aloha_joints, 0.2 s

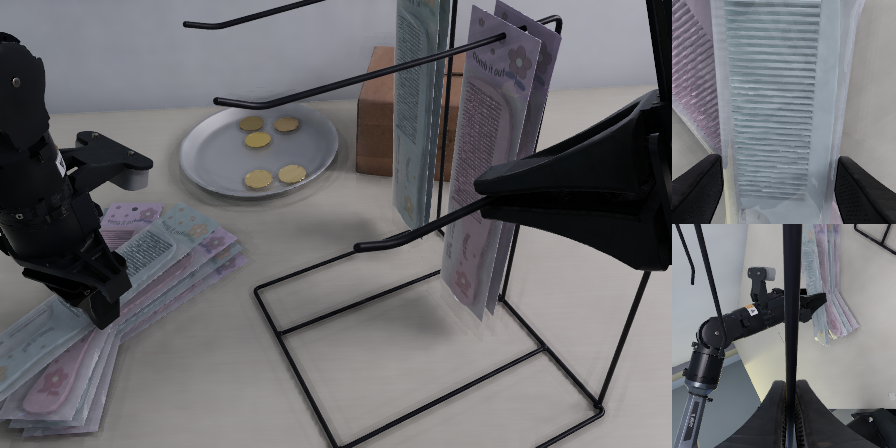R joints 7 51 -38 60 48 29, 197 -105 283, 43 78 -46, -43 -27 -86, 4. L joints -18 110 -68 1 53 20, 333 209 54, 1 3 -100, -60 -80 -3, 60. Camera 5 -34 450, 72 3 -69, 0 -100 -4
[-0.313, 1.914, -1.179, 0.025, 0.925, 0.341, 0.61, 0.124, 0.883, -0.663, 1.055, 0.839, 0.501, 0.04]

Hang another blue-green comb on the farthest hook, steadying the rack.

[-0.348, 1.701, -1.033, 0.137, 0.773, 0.257, 0.55, 0.124, 0.883, -0.663, 1.055, 0.839, 0.501, 0.00]
